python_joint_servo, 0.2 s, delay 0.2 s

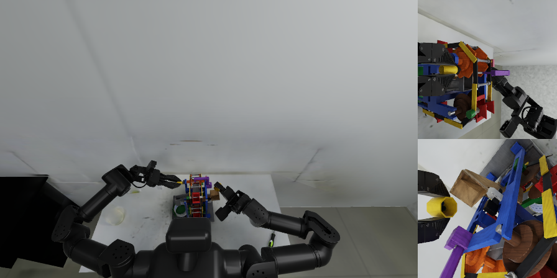R joints -131 -87 143 -157 24 31 45, 412 -147 235, 67 33 -66, 40 59 70, 35. L joints -65 70 -53 -117 62 33 -53, 408 87 299, 4 -87 -49, -100 -5 0, 16. Camera -91 -56 1232, 67 -3 -74, -2 -100 2
right.servo_j([-2.293, -1.514, 2.490, -2.739, 0.416, 0.545, 0.787])
right.gripper.move(0.035)
left.servo_j([-1.129, 1.224, -0.923, -2.049, 1.081, 0.570, -0.923])
left.gripper.move(0.016)

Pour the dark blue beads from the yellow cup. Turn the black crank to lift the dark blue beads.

right.servo_j([-2.179, -1.453, 2.615, -2.813, 0.780, 0.713, 0.791])
right.gripper.move(0.000)
left.gripper.move(0.010)
